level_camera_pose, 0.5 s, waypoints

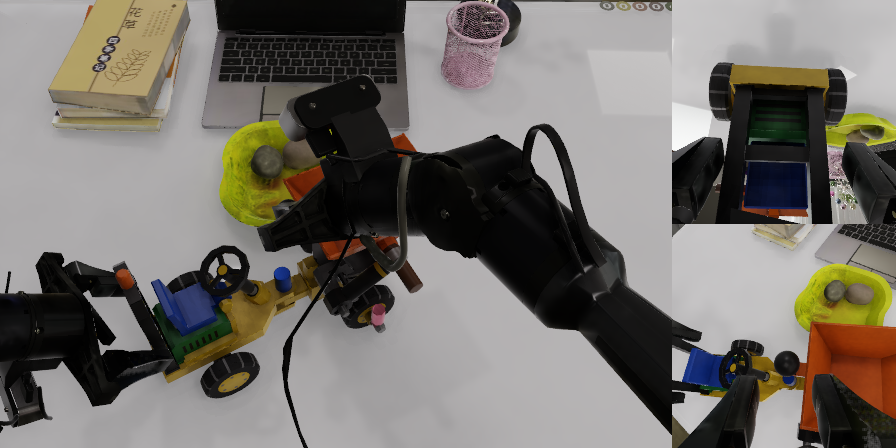R -23 494 358, -51 72 47, 80 18 58, 34. L -196 614 300, 62 69 38, -51 -1 86, 77. Camera 726, 0 83 56, 100 0 0
R494623340449572547580518558034 L451654325562569538449499586077

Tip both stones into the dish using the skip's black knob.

R495624339450573547580518557033 L447648322563569536450500586077
